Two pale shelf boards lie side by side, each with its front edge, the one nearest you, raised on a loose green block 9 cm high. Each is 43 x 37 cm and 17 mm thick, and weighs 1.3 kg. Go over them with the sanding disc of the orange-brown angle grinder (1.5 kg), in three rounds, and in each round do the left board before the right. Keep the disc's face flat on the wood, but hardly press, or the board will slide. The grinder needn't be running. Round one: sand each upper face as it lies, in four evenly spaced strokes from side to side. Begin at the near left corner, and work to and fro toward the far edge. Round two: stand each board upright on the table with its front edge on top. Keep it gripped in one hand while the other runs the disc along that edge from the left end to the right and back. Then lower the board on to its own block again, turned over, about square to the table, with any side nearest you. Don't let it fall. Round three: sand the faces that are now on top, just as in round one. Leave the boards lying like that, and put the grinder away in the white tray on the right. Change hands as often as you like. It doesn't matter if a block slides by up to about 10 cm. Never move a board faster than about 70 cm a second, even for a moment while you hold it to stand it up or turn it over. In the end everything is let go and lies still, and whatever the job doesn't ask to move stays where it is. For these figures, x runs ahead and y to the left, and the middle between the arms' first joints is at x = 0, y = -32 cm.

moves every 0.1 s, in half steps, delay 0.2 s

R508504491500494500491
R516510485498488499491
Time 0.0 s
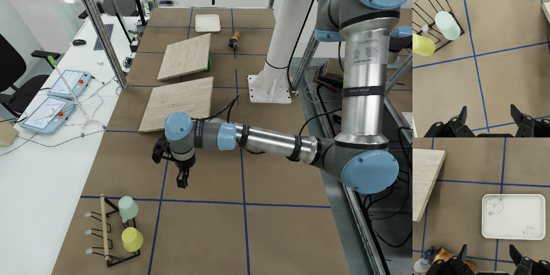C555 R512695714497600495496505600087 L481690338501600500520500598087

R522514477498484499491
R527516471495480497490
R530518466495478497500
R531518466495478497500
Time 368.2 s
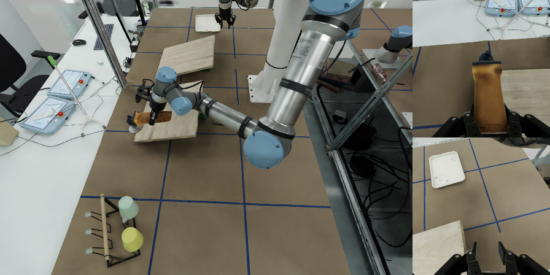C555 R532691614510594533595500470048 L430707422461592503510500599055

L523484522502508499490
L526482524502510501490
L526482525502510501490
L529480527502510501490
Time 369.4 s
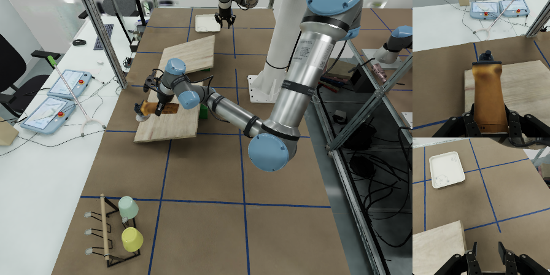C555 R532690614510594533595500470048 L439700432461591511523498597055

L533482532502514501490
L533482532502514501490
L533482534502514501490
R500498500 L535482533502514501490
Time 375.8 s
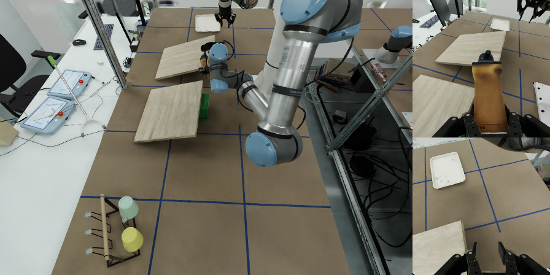C555 R532688614510594533595500470048 L505692497490579560597493525055

L536504537504518501490
L536504537505518503490
R500502500 L539504539505518503490
L539504539505518503490
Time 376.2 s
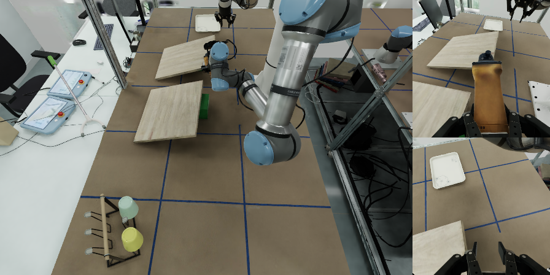C555 R532689614510594533595500470048 L509693501494579561598493518055

L535504533502516501490
L533510532502516501490
L533514532502516501490
R500500500 L533520532502518501490
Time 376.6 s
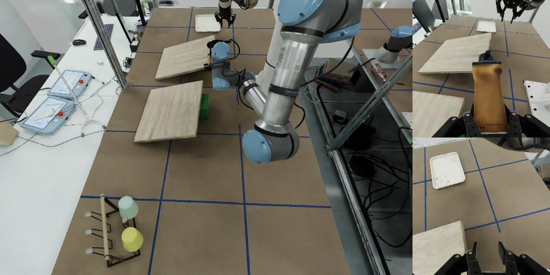C555 R532689614510594533595500470048 L513693505497578563599494511055

L533522532504518501490
R500502500 L533524532504518501490
L533524532505518503490
L533524534505518503490
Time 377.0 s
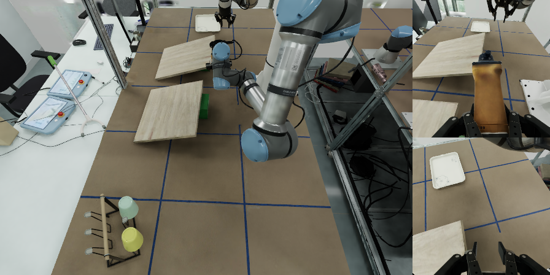C555 R532689614510594533595500470048 L517696509501577564600495504055

L530522531503518503490
L527526527502516501490
L524530524502516501490
L523536520502514501490
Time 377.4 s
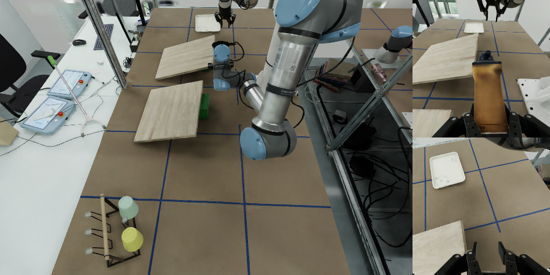C555 R532689614510594533595500470048 L520699512505576565600496497055

L521540521502514501490
L520542519504514501490
L520542519504514501490
L520542519504514501490
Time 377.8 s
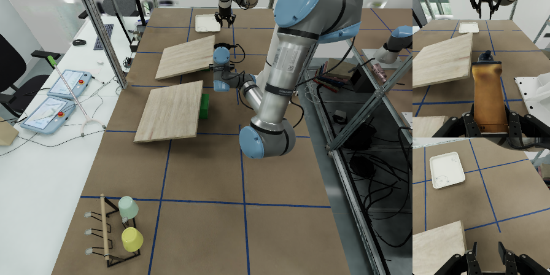C555 R532689614510594533595500470048 L523703515508576565600497492055

R500502500 L520540519502514501490
L518542518502514501490
L517544516502512501490
L515544514502512501490
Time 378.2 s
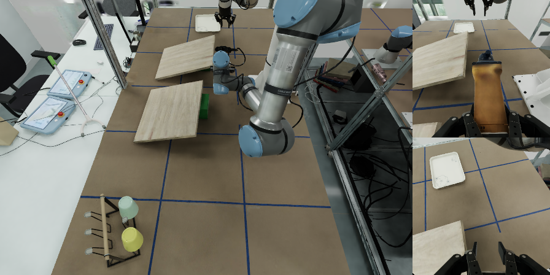C555 R532689614510594533595500470048 L525708517511575566599498487055

L514546512502512501490
L514546512502512499490
L514546512502512499490
L512546513502510499490
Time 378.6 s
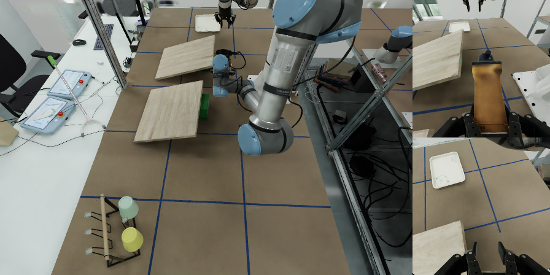C555 R532689614510594533595500470048 L526714518513574566598499482055

L512546511502510501490
L512546511502510501490
L512546511502510501490
L511548509502510501490
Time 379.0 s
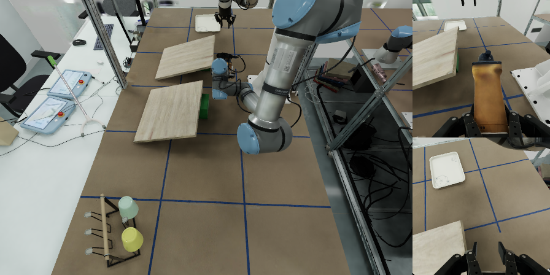C555 R532689614510594533595500470048 L527720519516574565598499478055

R500502500 L511548509502510499490
L511548509502510499490
L511548509502508499490
L509540510502508499490
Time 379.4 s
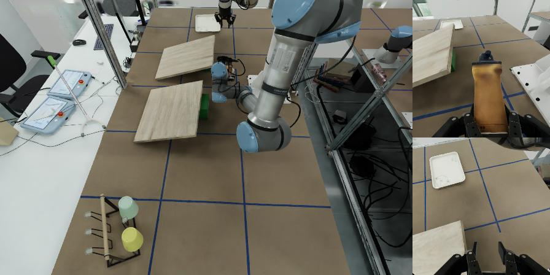C555 R532689614510594533595500470048 L528725520518574565597500475055

L509540508502506499490
L508538506
L506540507
L506538505
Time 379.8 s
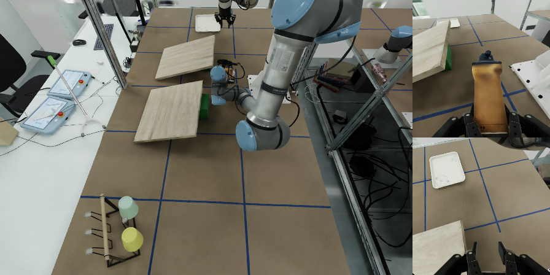C555 R532690614510594533595500470048 L529731521519573565596500472055

L504538505501504502490
L504534505
L504528505
L503524503
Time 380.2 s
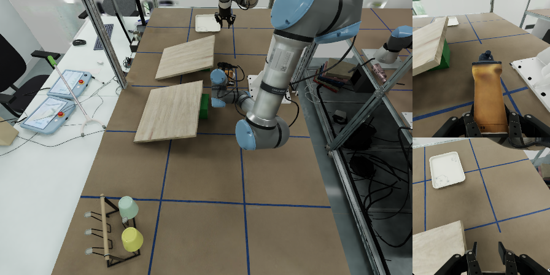C555 R532690614510594533595500470048 L529735521520573565596500471055

L503522503
R500500500 L503522503
L503520503
R500502500 L503518503
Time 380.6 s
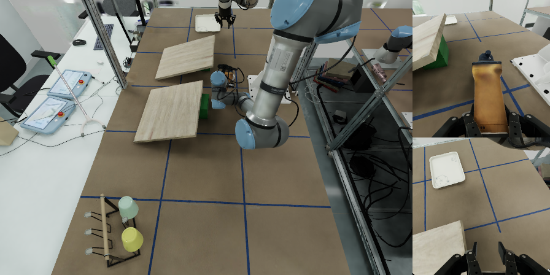C555 R532690614510594533595500470048 L529739521520573565596500471055

L503516503
L501516504
L501512504
L501512504
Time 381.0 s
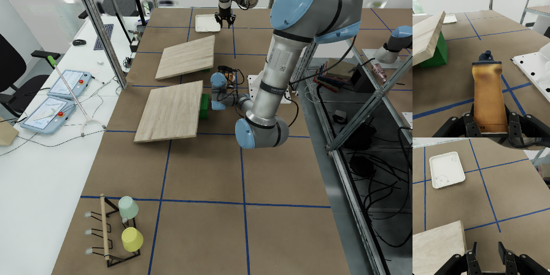C555 R532690614510594533595500470048 L530741521520573565596500471055

L503510503
L502510501
L502508501
L502508501
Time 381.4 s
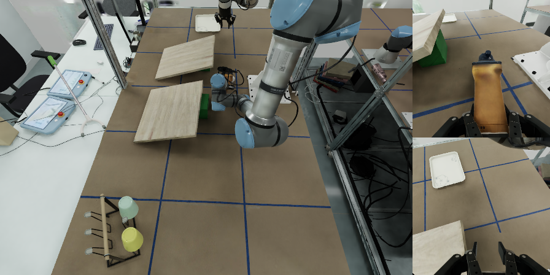C555 R532690614510594533595500470048 L530742521520573565596500471055

L501508504
L501506504
L501506504
L503506503
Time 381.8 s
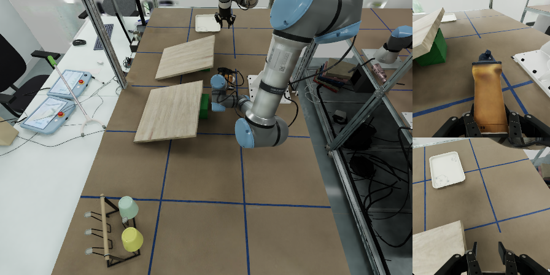C555 R532690614510594533595500470048 L530744521520573565596500471055

L503506503
L503506503
L502508501
L502510501
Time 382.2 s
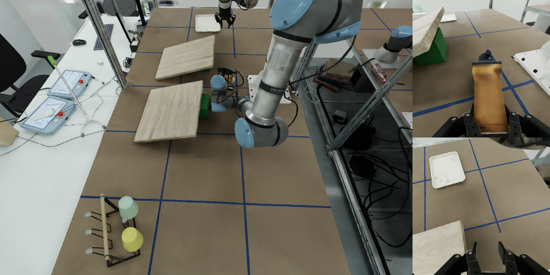C555 R532690614510594533595500470048 L529744521520573565596501470055

R500500500 L502510501
L502508501
L503506503
L503504503
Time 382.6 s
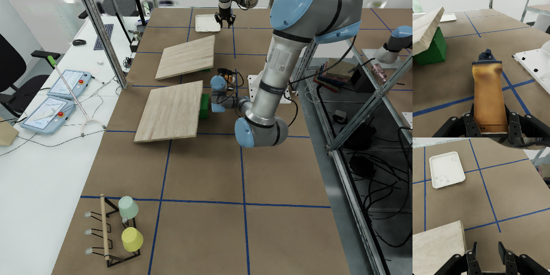C555 R532690614510594533595500470048 L529745521520573565596501470055

L503502503
hold
hold
hold
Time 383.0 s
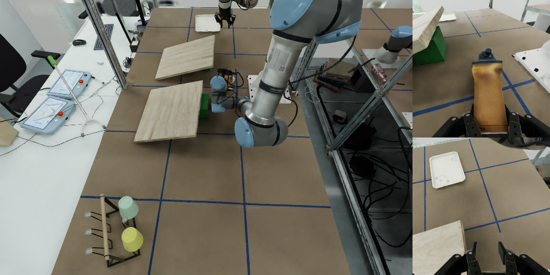C555 R532690614510594533595500470048 L530745521520573565596501470055

R500500500499500498535 L502500499501500498519
R500500500499500498535 L502500499501500498519
R500500500499500498535 L502500499501500498519
R500500500500500500535 L499498498500500500519
R500500500500500500526 L497502497498500501515
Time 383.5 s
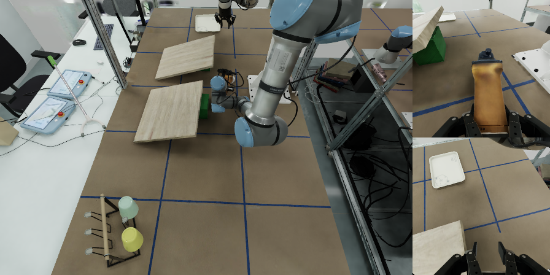C555 R532690614510594533595500470057 L530745522521573566595500470059

R500500500500500500509 L496504495
L496504495
L497502497
hold
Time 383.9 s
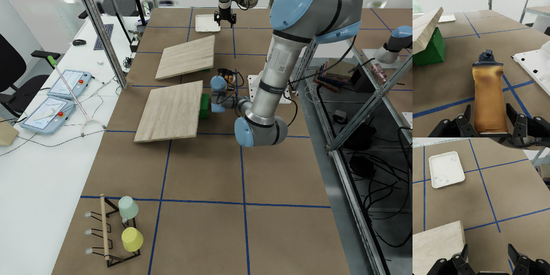C555 R532690614511594533595500470083 L530745522521573565595500470074

hold
hold
hold
hold
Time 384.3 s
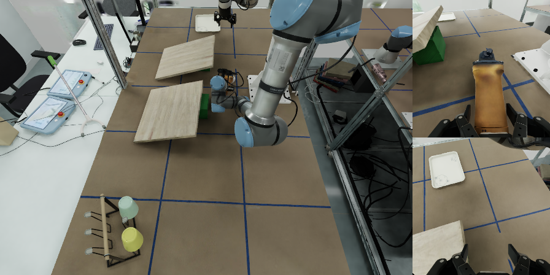C555 R532690614511594533595500470083 L530746521520573565595500470074

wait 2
R500502487 L499488496
R499504475 L498478492
R498506465 L496468487
R499506456 L495464483
R499506463 L495470485
R499506461 L495468485
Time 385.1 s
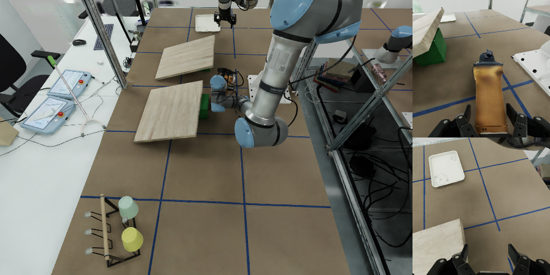C555 R531690611511594533595500470083 L529743521520573565595500470074

R499506461 L497466484
R498506457 L497462484499498498500
R499506454 L497458482
R498506452 L497456482
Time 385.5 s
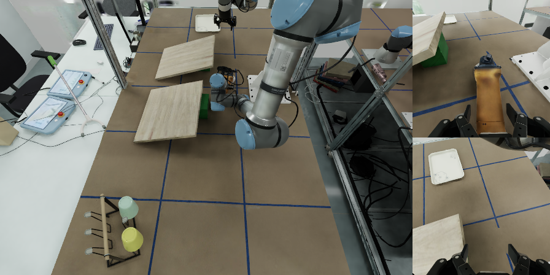C555 R531691607511594533595500470083 L529739519520573565595500470074

R498506451 L495456483
R498506451 L495456483
R498506459 L496464487500498500500
R500506458 L498464486498496499500
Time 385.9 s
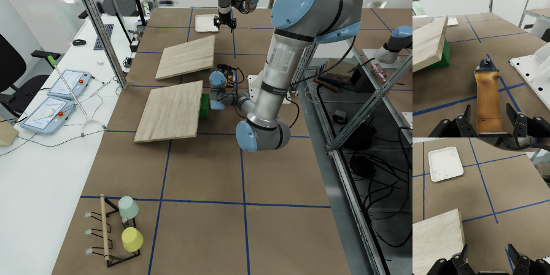C555 R531692601511594533595500470083 L528733517520573565596500471074

R500506458 L498462488
R499506454 L498458488498494499500
R498506452 L498456488498494499500
R498506451 L498454488498494499500
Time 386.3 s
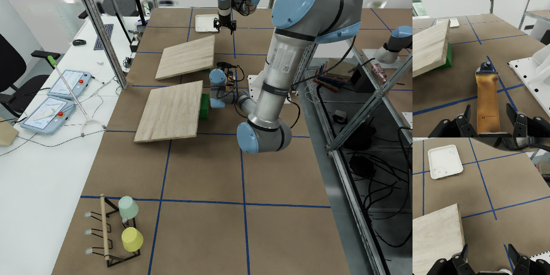C555 R531692596511594533595500470083 L528729515519573565596499472074

R498506451 L497454489498494499500
R500506450 L497454489495494497500
R498506451 L497456489495494497500
R500506450 L499454490495492497500
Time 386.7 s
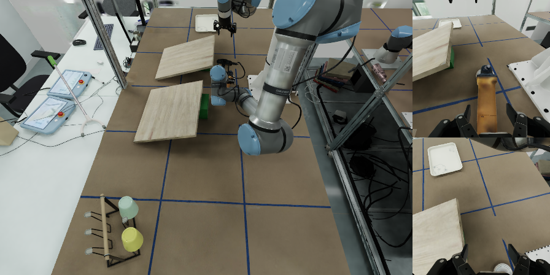C555 R530693590511594533595500470083 L528723514518574565597499474074

R498506451 L499454490495492497500
R498508451 L500454492495490497500
R498508451 L500454492495490497500
R500508450 L500452492495490497500
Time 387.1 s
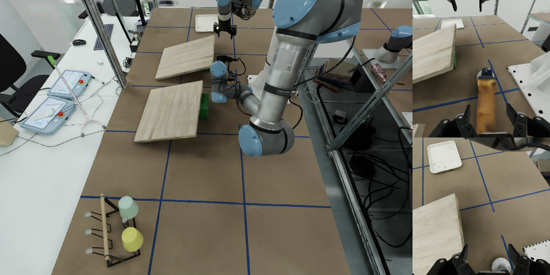C555 R530694584511594533595500470083 L528718513517575564597497477074

R499506448 L500452492495490497500
R499506448 L498452492495490497500
R498506451 L498454494495490497500
R498506451 L499456490495490497500
